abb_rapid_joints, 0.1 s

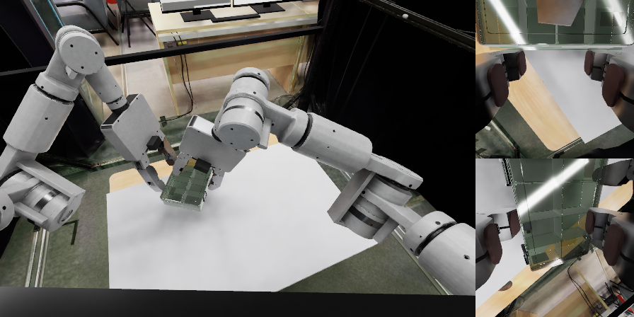R joints 161 -110 24 72 54 -88 94, 496 145 87, 18 38 -91, 22 88 41, 101. L joints -136 -85 124 -95 -48 121 47, 514 242 67, -6 -22 -97, -98 21 1, 101. Torso joints 183. Base. Head 0 50. Camera 60 -1 717, 64 0 -77, 1 -100 1
T_ROB_R: MoveAbsJ [161.5,-110.1,23.7,71.8,54.4,-87.8,94.3], vmax, fine, tool0;
T_ROB_R: g_MoveTo 101.0;
T_ROB_L: MoveAbsJ [-135.9,-85.4,123.7,-94.6,-48.1,120.9,47.3], vmax, fine, tool0;
T_ROB_L: g_MoveTo 101.4;
Set_torso [183.2];
Set_base [0.0,0.0,0.0];
Set_head [0.0,50.0];

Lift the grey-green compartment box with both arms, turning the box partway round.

T_ROB_R: MoveAbsJ [161.6,-108.7,24.5,72.6,55.8,-88.2,91.2], vmax, fine, tool0;
T_ROB_L: MoveAbsJ [-134.8,-86.3,123.8,-96.8,-47.1,121.6,43.1], vmax, fine, tool0;
Set_base [-0.1,0.0,0.0];
Set_head [0.0,49.8];
